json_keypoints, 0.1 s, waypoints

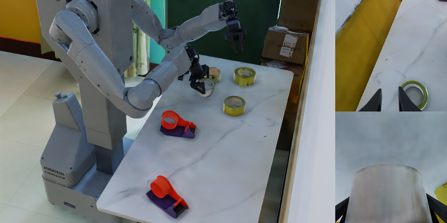R 478 167 78, 41 18 -90, -13 98 13, 84. L 621 190 301, 48 -69 -54, -88 -39 -28, 20. Base. Head 0 54. Camera 1114 -1631 1408, -33 71 -62, 91 42 0
{"right": {"points": [429.5, 145.8, 185.4, 485.1, 115.8, 70.9, 471.6, 218.1, 84.9]}, "left": {"points": [563.4, 272.7, 365.8, 603.4, 181.7, 295.6, 638.6, 197.3, 306.8]}, "base": [0.0, 0.0, 0.000], "head": [0.000, 0.949]}

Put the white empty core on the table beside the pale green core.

{"right": {"points": [422.6, 168.6, 173.9, 483.9, 142.8, 63.7, 468.4, 234.1, 73.0]}, "left": {"points": [562.7, 273.7, 365.3, 602.8, 182.0, 295.8, 639.6, 198.8, 307.6]}}
